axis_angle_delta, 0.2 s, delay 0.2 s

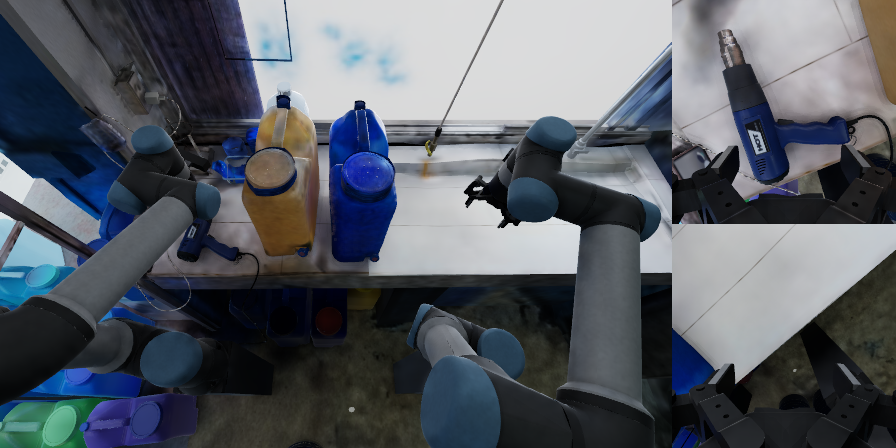R 331 -387 316, -1 1 -100, -67 -75 -1, 85. L 426 414 204, 1 0 -100, -43 -91 -1, 85. Camera -85 15 1028, 48 -2 -88, -1 -100 1

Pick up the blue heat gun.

right position: 0.0 0.0 0.0
left position: 3.1 5.6 -11.4; rotation: 0.00 0.03 1.00 14.9
